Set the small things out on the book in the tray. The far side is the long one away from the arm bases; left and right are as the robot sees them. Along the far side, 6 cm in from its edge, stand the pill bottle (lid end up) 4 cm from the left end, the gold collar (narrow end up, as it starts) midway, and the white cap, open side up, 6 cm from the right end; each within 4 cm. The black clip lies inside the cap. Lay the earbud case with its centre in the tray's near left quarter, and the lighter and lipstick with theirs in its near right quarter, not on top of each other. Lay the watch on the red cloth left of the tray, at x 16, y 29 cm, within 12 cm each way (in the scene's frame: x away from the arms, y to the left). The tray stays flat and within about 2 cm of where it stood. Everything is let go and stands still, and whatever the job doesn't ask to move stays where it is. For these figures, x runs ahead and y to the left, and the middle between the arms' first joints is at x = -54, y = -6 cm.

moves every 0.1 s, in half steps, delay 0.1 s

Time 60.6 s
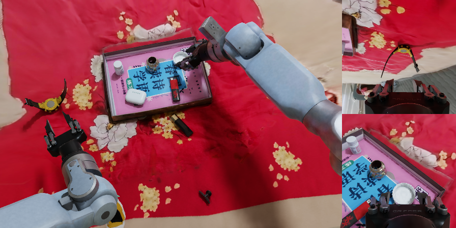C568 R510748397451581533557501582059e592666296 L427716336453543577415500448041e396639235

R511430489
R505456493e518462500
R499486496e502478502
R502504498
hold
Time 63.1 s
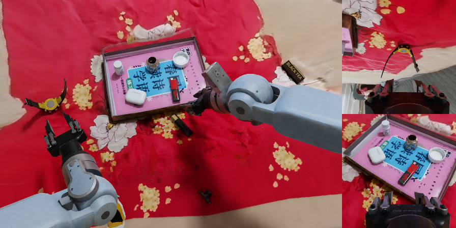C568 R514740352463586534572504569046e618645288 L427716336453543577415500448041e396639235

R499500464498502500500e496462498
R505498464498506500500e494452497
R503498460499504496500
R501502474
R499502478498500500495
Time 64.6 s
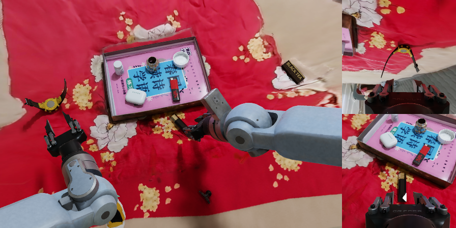C568 R514740337466588533576505565042e615632287 L427716336453543577415500448041e396639235

hold
R491522505504502499500
R483544510506504497500
R483556510
R486550516
R490538519
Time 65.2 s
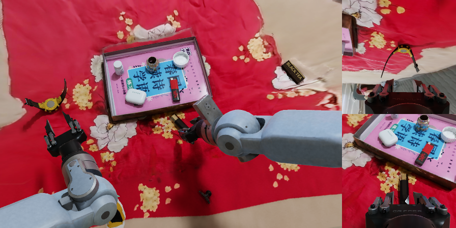C568 R510749339468587536577502564042e611636290 L427716336453543577415500448041e396639235

R492532515
R497516510502500498466
R499506504502500498466
R500502502500500500476
R500502500500500500488
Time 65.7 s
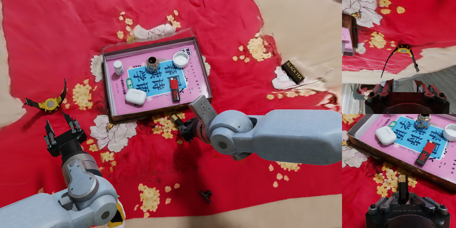C568 R509753341468587537577501564021e608638292 L427716336453543577415500448041e396639235

R500500500500500500488
R500500500500500500488
R500484500
R500468500
R500448500
R500440500
R498462500
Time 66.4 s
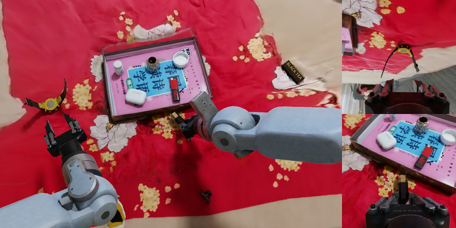C568 R509745341468587537577501564021e609635291 L427716336453543577415500448041e396639235

R498486500
hold
hold
hold
hold
hold
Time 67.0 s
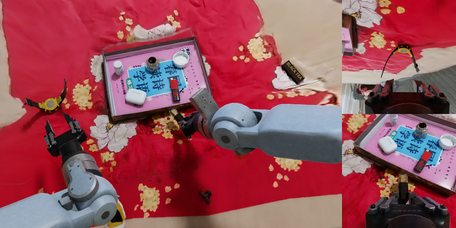C568 R509743341468587537577501564021e609633290 L427716336453543577415500448041e396639235

hold
R505482523500504500490
R509468543500506498490
R509462568502508500490
R509470570502508500490
R513484574500508498490
R509490574500508500490e467486508
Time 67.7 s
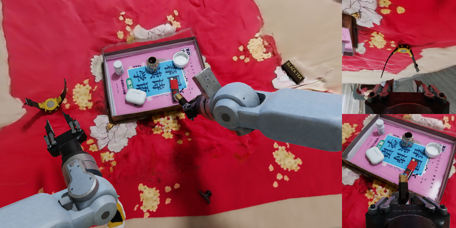C568 R512737355472588538580500559021e607631290 L427716336453543577415500448041e396639235

R512500576500510500490e464490510
R518508577502510498490
R517524571500510498490
R514538562500508498490
R511548542
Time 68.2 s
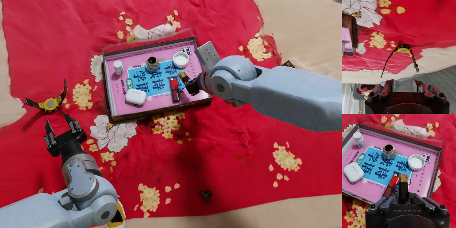C568 R515740372475588540585500553021e600632293 L427716336453543577415500448041e396639235

R507552523e470516510
R501544510e473506509
R501532506
R501516506500502500517
R498508504500502500517
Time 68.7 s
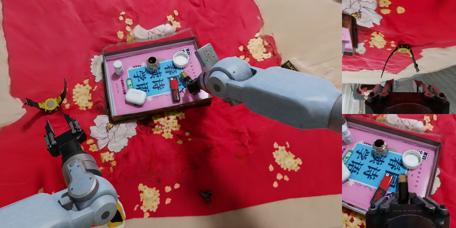C568 R516750374476589540585500552022e595636295 L427716336453543577415500448041e396639235

R498500504502500500513
hold
hold
hold
hold
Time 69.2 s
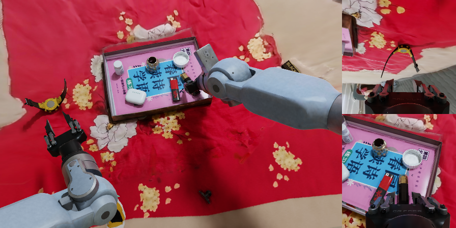C568 R516750375476588540585499552035e595635295 L427716336453543577415500448041e396639235

R502480498
R503460492
R507438491
R506432485
R501456490
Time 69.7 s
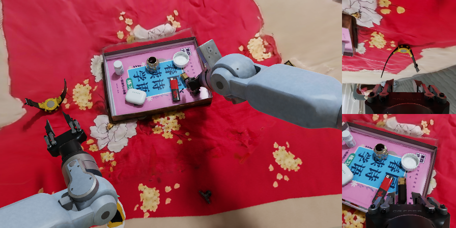C568 R517739373476588541586499552035e598631293 L427716336453543577415500448041e396639235

R499486494e497482496
R501502494e492490499
hold
hold
hold
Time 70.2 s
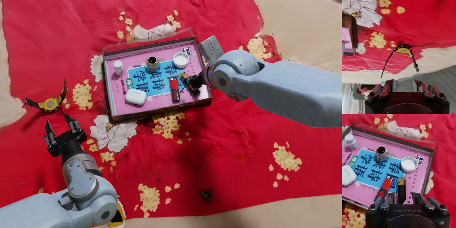C568 R518738373476588540585499552035e599627292 L427716336453543577415500448041e396639235

hold
R500500484498490498500
R502500470499482494500
R510502453499474490500
R512502441497466490500e502456484
R514504435498464488500e494448481
R516500442500466486500
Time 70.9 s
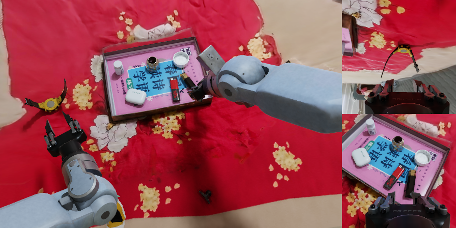C568 R518737361473590533569494572035e599621289 L427716336453543577415500448041e396639235

R510502439498464488500
R512504437498464488500
R516504440498466488500e480452481
R514504437498466488500e470446480
R515498443500466486500
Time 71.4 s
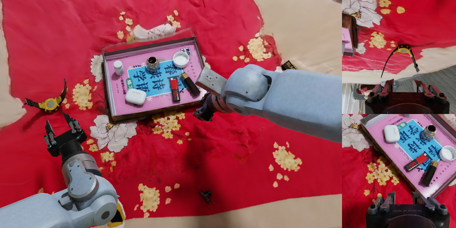C568 R520738346473593523541489591035e597611285 L427716336453543577415500448041e396639235

R514500441500466488500
R508502440500464488500
R510502439500464488500e480468483
R510500439499464490500e480468483
R512502439498466488500
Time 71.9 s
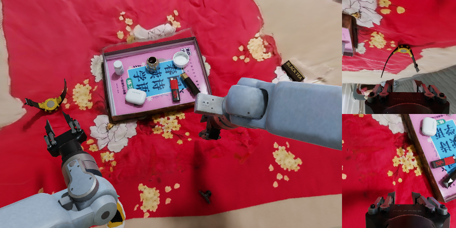C568 R522738331477596515508487599035e593603281 L427716336453543577415500448041e396639235

R512502439498466488500
R510500441500464488500
R512500441500464488500
R510502439497464490500e507494495
R510502441497466490500e512500498
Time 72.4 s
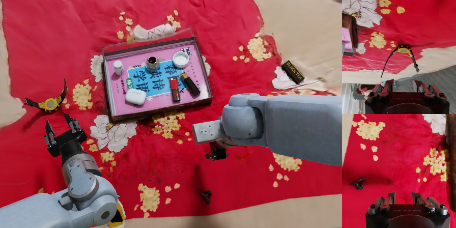C568 R525738315484598507473489596035e589597278 L427716336453543577415500448041e396639235

R506502438499466490500
R508500439500464488500
R506498440497466490500e501496496
R503498464499480494500e516508504
R504502470501486496500
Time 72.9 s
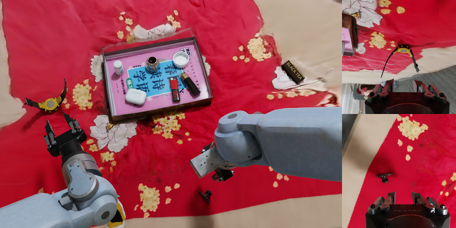C568 R526738302491600502447493585035e589596276 L427716336453543577415500448041e396639235

R506502470501482494500
R504500470499482494500
R501498476499486496500e509508505
R502498486501492496500e519514508
R502500488500494498500
